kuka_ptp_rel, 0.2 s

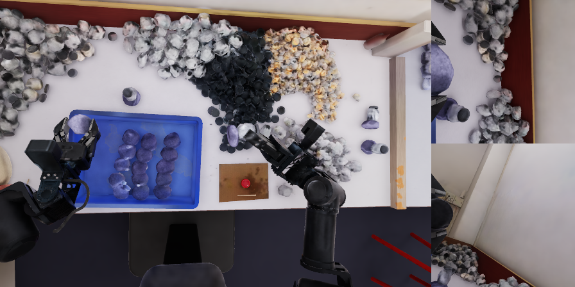R joints 18 -16 -13 -97 -62 52 60, 336 -165 217, 50 83 26, 41 4 -91, 39. L joints -22 76 -83 -126 66 -16 51, 357 263 163, 84 -3 -55, -4 -100 -1, 59. Camera 322 -5 854, -2 -12 -99, 0 -99 12

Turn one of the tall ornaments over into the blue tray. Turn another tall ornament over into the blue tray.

R: PTP_REL {A1 -0.40, A2 0.46, A3 0.45, A4 0.28, A5 0.04, A6 0.03, A7 -0.24}
R: GRIP(28.3)
L: PTP_REL {A1 0.38, A2 -0.84, A3 -0.17, A4 0.92, A5 -1.79, A6 -1.03, A7 0.44}
L: GRIP(48.1)
